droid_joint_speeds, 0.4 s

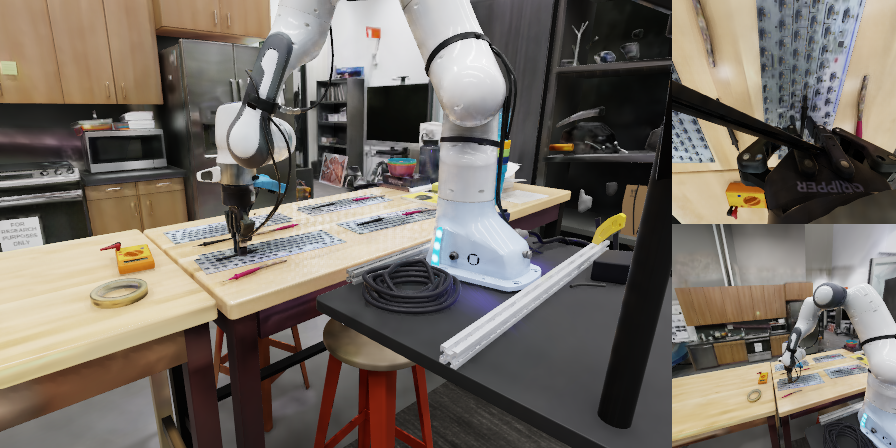R joints 30 26 3 -135 1 162 -50, 424 282 18, 1 3 -100, -99 14 -1, 26. Camera -413 720 358, 71 -64 -29, -67 -74 -1

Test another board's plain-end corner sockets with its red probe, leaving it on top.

[0.00, 0.00, 0.00, 0.00, 0.00, 0.00, 0.00, 0.70]
